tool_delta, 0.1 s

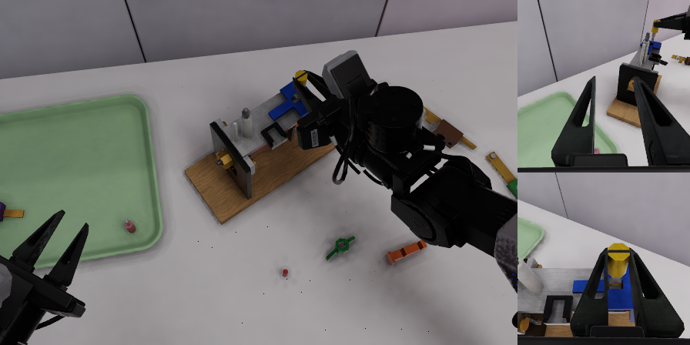R 61 712 399, -56 24 79, 82 1 57, 16. L -209 656 185, 46 0 89, 89 0 -46, 29. Camera 912, 0 93 36, 100 0 0

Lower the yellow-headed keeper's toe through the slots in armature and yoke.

R489501504500499498484 L500500500500500500501
